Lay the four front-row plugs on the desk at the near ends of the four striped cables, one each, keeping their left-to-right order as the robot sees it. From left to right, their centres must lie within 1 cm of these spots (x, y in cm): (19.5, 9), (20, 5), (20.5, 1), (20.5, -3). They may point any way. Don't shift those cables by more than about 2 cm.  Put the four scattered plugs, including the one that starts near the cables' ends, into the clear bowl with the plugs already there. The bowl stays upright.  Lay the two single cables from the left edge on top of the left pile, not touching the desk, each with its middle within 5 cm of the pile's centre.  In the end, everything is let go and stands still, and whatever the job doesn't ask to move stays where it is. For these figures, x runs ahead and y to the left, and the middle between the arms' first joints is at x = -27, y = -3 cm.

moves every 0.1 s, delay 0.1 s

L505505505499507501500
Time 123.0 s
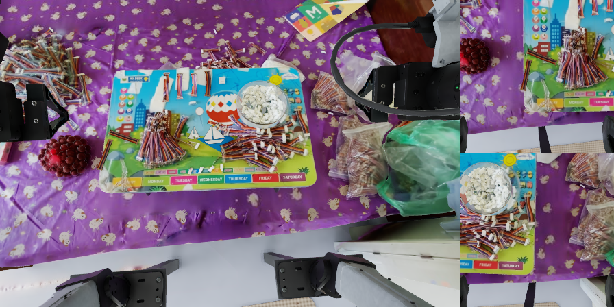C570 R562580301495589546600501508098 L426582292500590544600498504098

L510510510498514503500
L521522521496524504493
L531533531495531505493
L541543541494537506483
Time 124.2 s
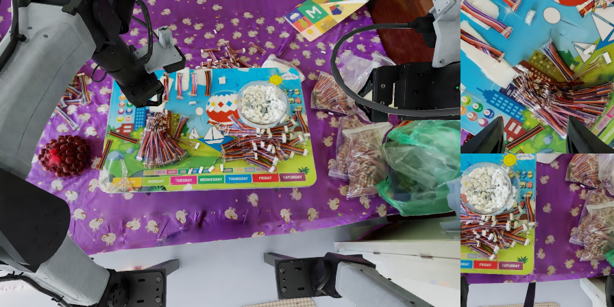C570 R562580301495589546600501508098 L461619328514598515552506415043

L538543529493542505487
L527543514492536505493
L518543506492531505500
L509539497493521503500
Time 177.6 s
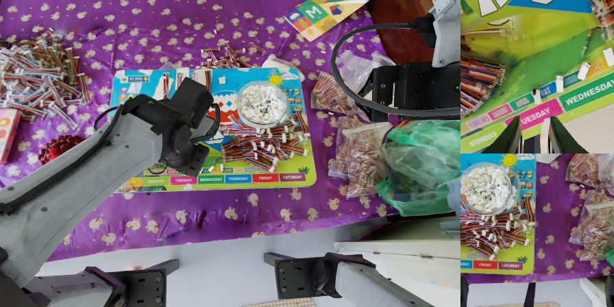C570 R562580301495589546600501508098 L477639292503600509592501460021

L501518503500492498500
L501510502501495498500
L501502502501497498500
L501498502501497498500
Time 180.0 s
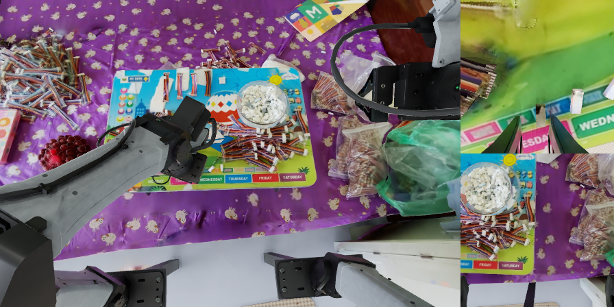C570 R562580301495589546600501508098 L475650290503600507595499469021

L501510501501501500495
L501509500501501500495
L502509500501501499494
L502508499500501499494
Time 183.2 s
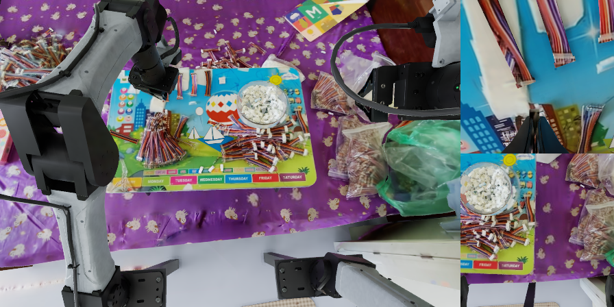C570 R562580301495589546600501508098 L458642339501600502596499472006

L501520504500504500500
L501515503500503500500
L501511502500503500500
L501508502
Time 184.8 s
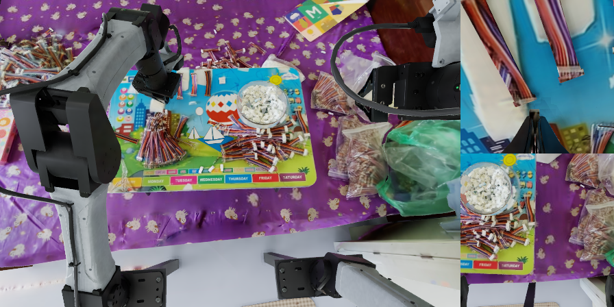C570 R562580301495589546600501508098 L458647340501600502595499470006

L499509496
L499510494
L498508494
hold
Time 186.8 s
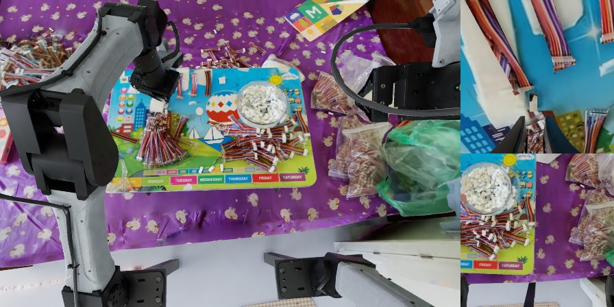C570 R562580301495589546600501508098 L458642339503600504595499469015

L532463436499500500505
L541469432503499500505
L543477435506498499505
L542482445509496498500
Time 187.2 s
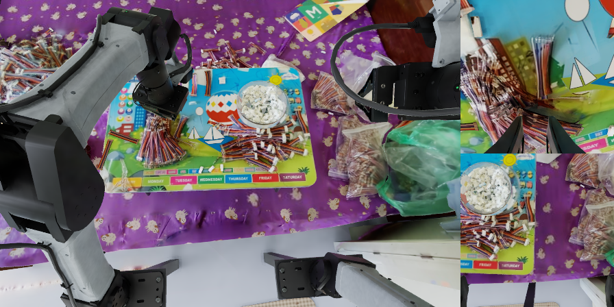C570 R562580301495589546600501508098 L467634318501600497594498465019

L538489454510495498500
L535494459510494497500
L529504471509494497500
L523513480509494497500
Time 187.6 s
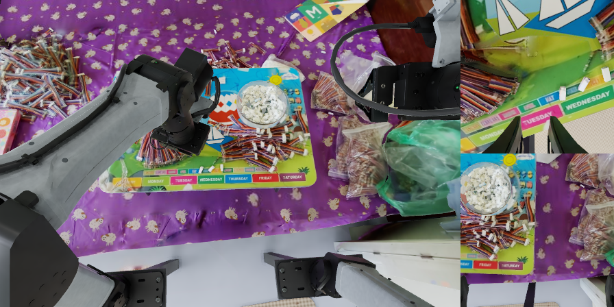C570 R562580301495589546600501508098 L478635297502600500593498464021

L516518494509494498500
L511519503509494498500
L510511511509495497500
L509506514509496497500
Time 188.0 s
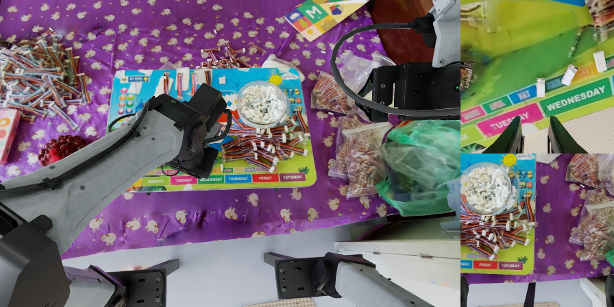C570 R562580301495589546600501508098 L481644290502600501594498466021

L508500513507497498500
L506497510506498499500
L504495508504498500500
L503495506503498500500
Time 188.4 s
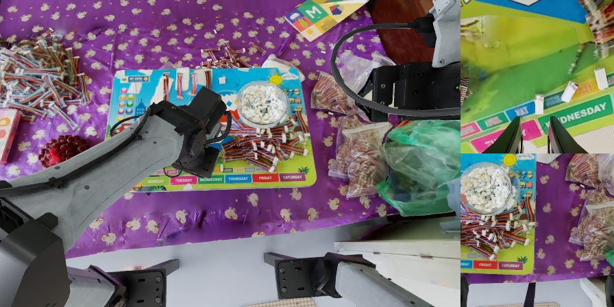C570 R562580301495589546600501508098 L482646292504600505595498468021

L503495505503498501500
L503495505503499501500
L503495505503499501500
L503495505503498500500
L503495505503498500500
L503495505503499500500
L503495504
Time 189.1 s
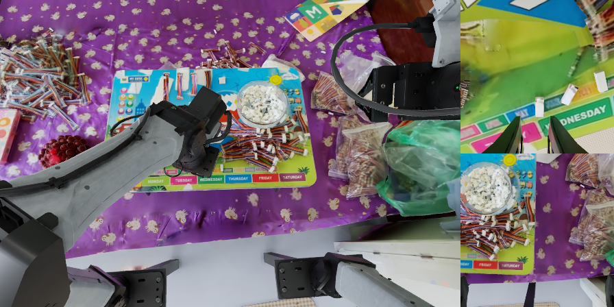C570 R562580301495589546600501508098 L483646292504600506595498468021

L502495504
L503495503
L503495503
L504500503
L504505503
L503508503
L504509504
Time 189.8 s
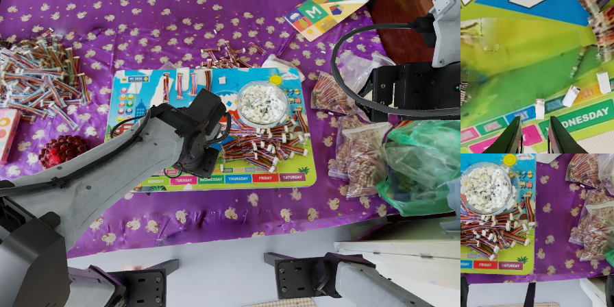C570 R562580301495589546600501508098 L482647292504600506595498468021

L504509504
L504509504
L504507504
L504506504
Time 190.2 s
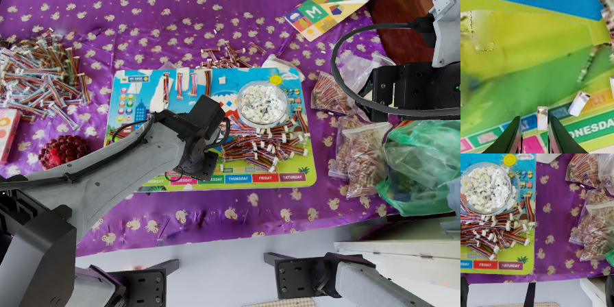C570 R562580301495589546600501508098 L482651291504600505595498468021

L505505504502499501495
L504507504502499501495
L505507504502499500494
L506507503502499500494
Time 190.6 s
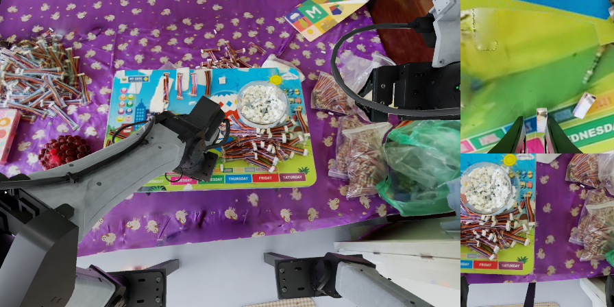C570 R562580301495589546600501508098 L481651291503600506595499468016

L506507503502499499494
L507507503502499499495
L506507502501499499495
L506507501501499499495
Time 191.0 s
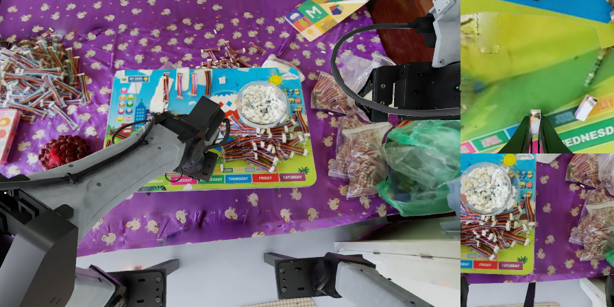C570 R562580301495589546600501508098 L481651292503600507595500468007

L506507501500499499495
L506507501500499499495
L506507501500499499495
L506507501500499499507
L506507500
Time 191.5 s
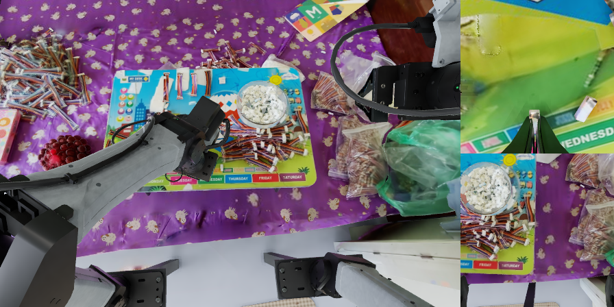C570 R562580301495589546600501508098 L481651292503600508595500468005

L506507501
L506507500
L506499500
L506490500
L505470502
L504450505501501499500
L499438526503502499500
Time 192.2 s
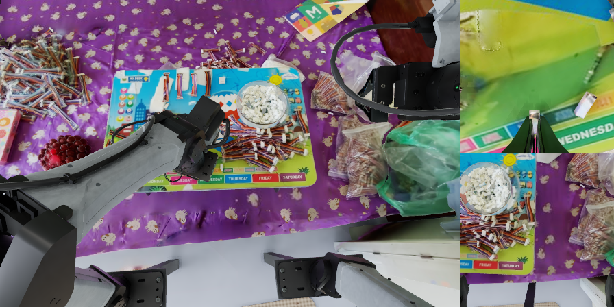C570 R562580301495589546600501508098 L481650292502600506595500468005

L492434543504504499500
L481453559503506500500
L475476564501508502500
L474496562498510504500
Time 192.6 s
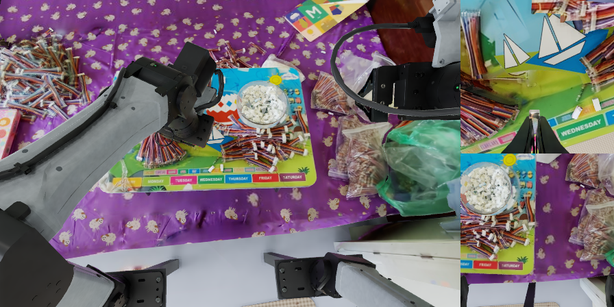C570 R562580301495589546600501508098 L479632309505599514594499467006

L478500562498512503500
L483499561501512502500
L485500557502512501500
L490512542502511501500
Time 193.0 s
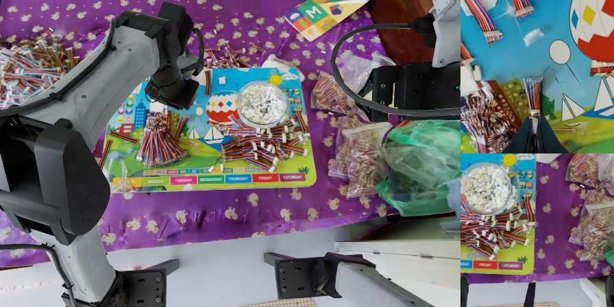C570 R562580301495589546600501508098 L470635331503599512592502461006

L493522530501510501500
L498528516500509501500
L503526514502508500500
L505518513504505499500
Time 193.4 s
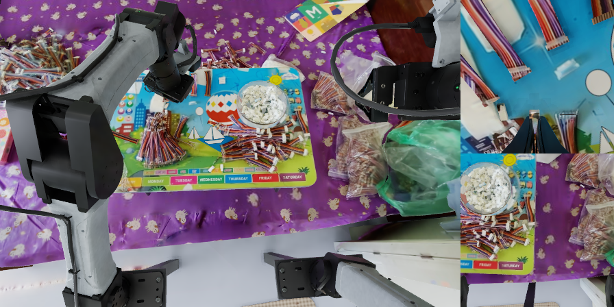C570 R562580301495589546600501508098 L466644338502600509588503453005

L505514510504503498500
L505508508503501498500
L504504508503501499500
L504500507
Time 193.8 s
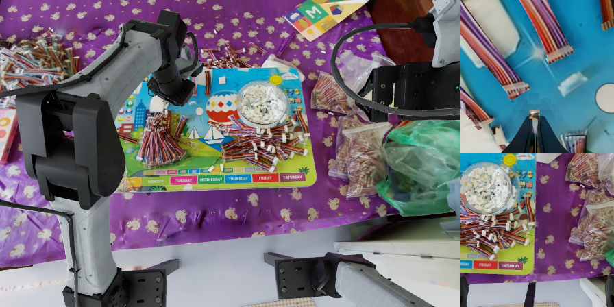C570 R562580301495589546600501508098 L467648340503599511587503450006

L503500506
L503500504
L503500504
L503500503
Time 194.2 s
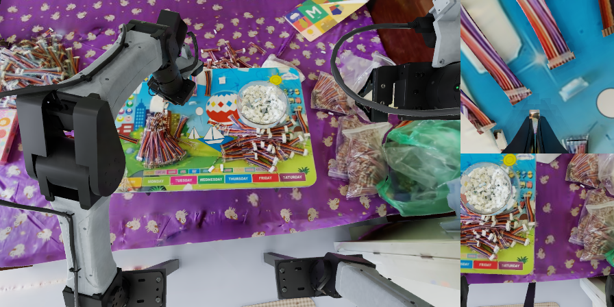C570 R562580301495589546600501508098 L467648340503599512586504450005

L503500503
L503500503
L503499503
L503499504
L503499503
L503499503
L503499503
L503499503
L503500503
L502500503
L502500503
L502499503
L502499503
L502499502
L502499502
L502499502
L502499502
L502499502
L502499502
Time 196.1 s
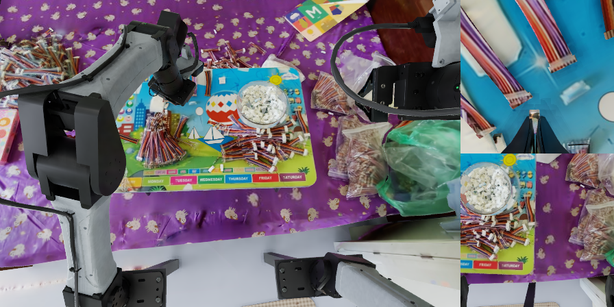C570 R562580301495589546600501508098 L467649341503599512586504450006

L502499502
L502499502
L502498502
L502498502
L502498502
L502500501
L501503500
L501504500
L501505499
L501503498500500499514
L501501499500500499509
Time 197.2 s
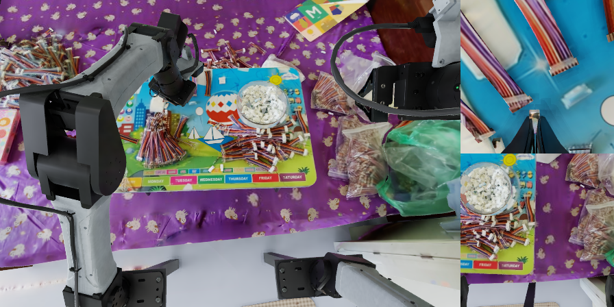C570 R562580301495589546600501508098 L467650341503599513586504450008

L501500498
L501498499
L501490500
L500481500
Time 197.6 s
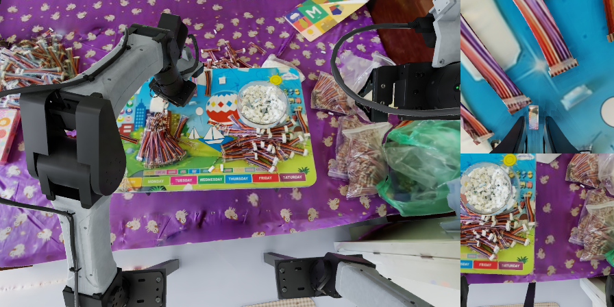C570 R562580301495589546600501508098 L467650341503599513586504450015

L502461500500501500500
L504445499500502500500
L513444477499504500504
L521452452496505500500
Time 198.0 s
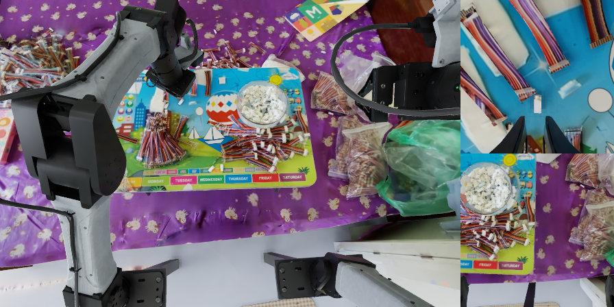C570 R562580301495589546600501508098 L468640344504599516586504450015

L528470426494506501506
L534475420497507500500
L533480424500505499505
L531483433502504498500
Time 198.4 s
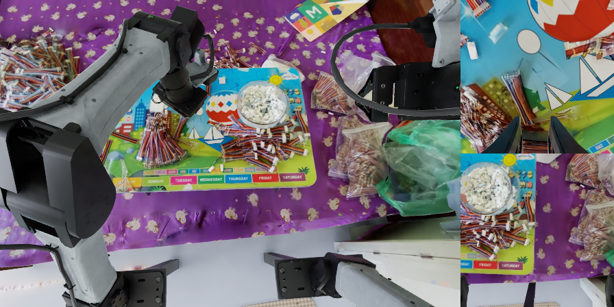C570 R562580301495589546600501508098 L477634321503600506581501441022

L529490444503502497500
L527495448503502497500
L522506459503501497500
L518515469503501497500
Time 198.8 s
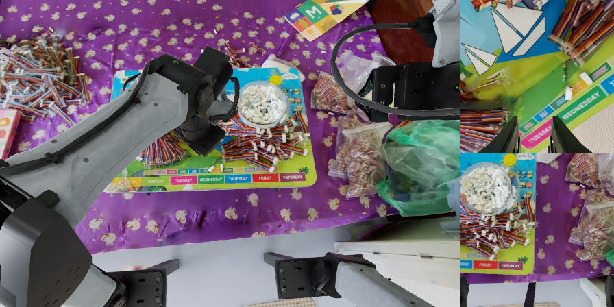C570 R562580301495589546600501508098 L486634300503600504575500434024

L512520484503500497500
L508521495503500497500
L506514502504499496500
L506512504504499497500
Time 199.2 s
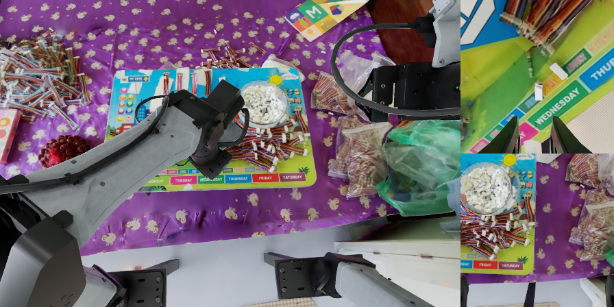C570 R562580301495589546600501508098 L489642293503600503573500432024

L504507503503498498500
L503503502
hold
hold
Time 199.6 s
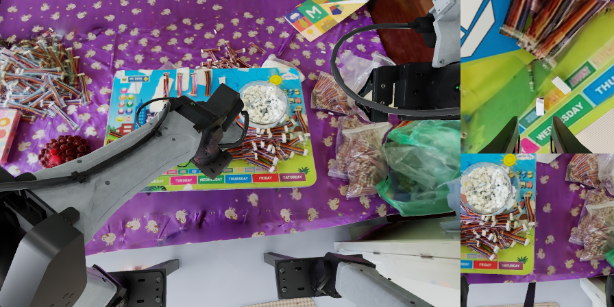C570 R562580301495589546600501508098 L490644294505600506573500432024

L499501498
L499501497
L499500497
L499500498
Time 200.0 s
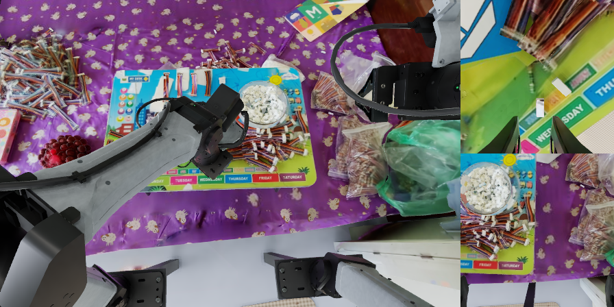C570 R562580301495589546600501508098 L490645294505600507574500432024

L500499498
L500499498
L500499498
L499499498
L499499498
L498499496
L497499493
L497504493
L499506495
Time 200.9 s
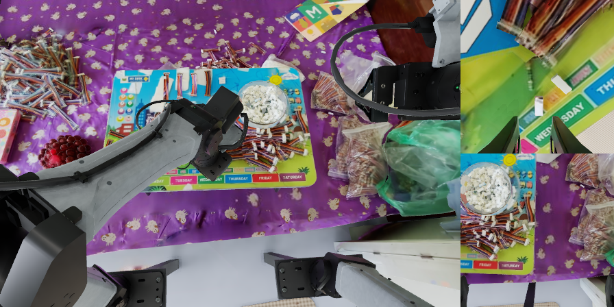C570 R562580301495589546600501508098 L489646293505600505574500433024

L500506499
L501506501
L501507502
L501508501
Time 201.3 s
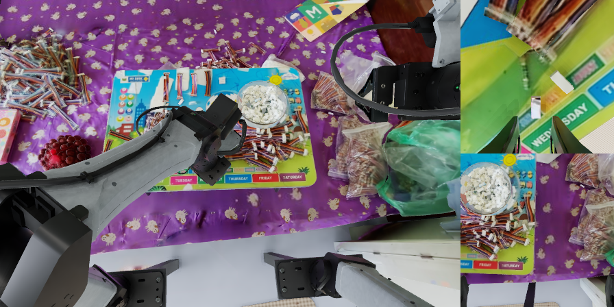C570 R562580301495589546600501508098 L489649291505600505574500433024

L501508501
L500508500
L500508499501500500495
L499508499500500500495
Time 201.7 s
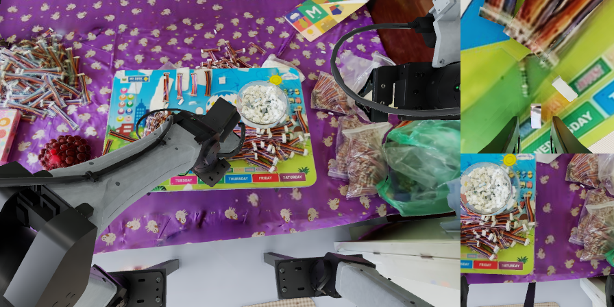C570 R562580301495589546600501508098 L489651291505600506574500433023

L499507499500500500494
L498507499500500500494
L498507498500500500494
L498507498500500501494
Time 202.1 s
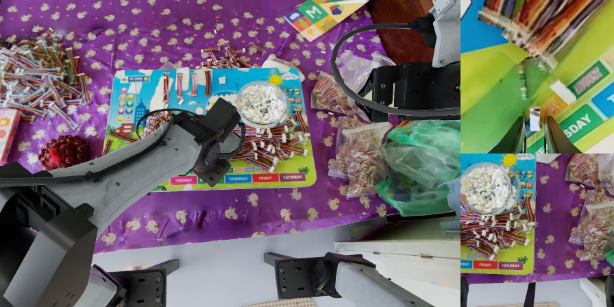C570 R562580301495589546600501508098 L489651292506600507574500433015

L498507497499500501495
L497507497499500501495
L496507496499500501495
L496507496499500501495
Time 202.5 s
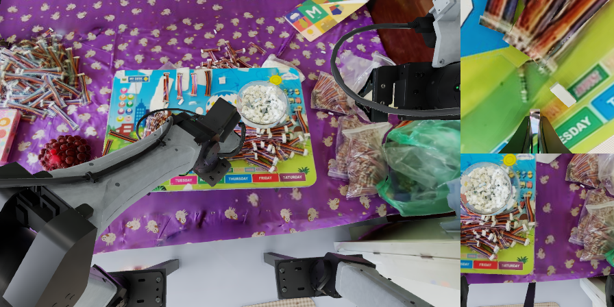C570 R562580301495589546600501508098 L490651292507599508574500433007

L496507495498500502495
L496507495498500502495
L496507495498500502495
L496507496498500502507
L496507496
L496499495
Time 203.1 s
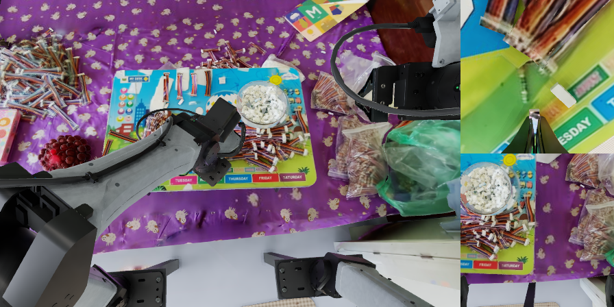C570 R562580301495589546600501508098 L490651292507599508574500433005

L496490495
L495469498499498501500
L495448501500496500500
L493437525503493499500
L489434546505491497500
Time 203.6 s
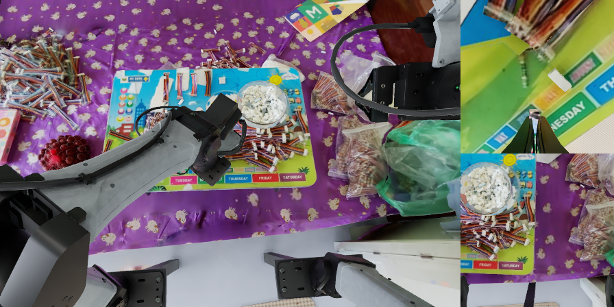C570 R562580301495589546600501508098 L489646292505600505575500433006

L480454563505489498500
L476478568502489500500
L476497566500490501500
L479500567500491500500
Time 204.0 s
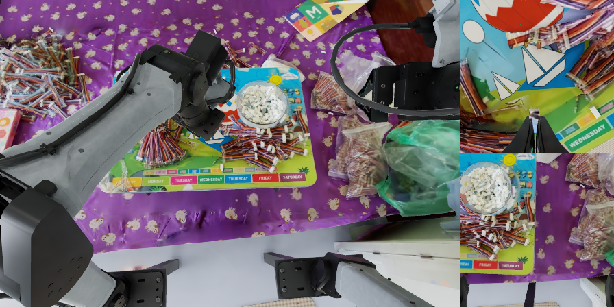C570 R562580301495589546600501508098 L485632314508599514583501445006

L481498565503491499500
L484498563504491498500
L487510547504491498500
L491522534503491498500
